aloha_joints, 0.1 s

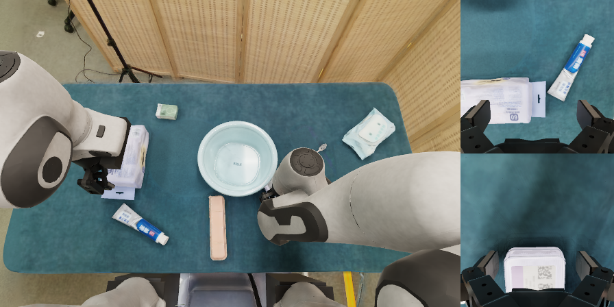R joints -14 6 22 -166 -13 171 130, 330 -183 20, 0 1 -100, -42 91 0, 78. L joints -1 -41 -1 -155 0 113 46, 325 242 297, -1 1 -100, -100 4 1, 85. Camera 151 -29 839, 37 1 -93, 3 -100 0
[-0.012, -0.717, -0.020, -2.697, -0.005, 1.972, 0.801, 1.00, -0.252, 0.102, 0.389, -2.899, -0.224, 2.991, 2.277, 0.92]

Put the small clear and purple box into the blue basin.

[-0.012, -0.717, -0.020, -2.697, -0.005, 1.972, 0.801, 1.00, -0.248, 0.112, 0.379, -2.876, -0.244, 2.970, 2.274, 0.45]
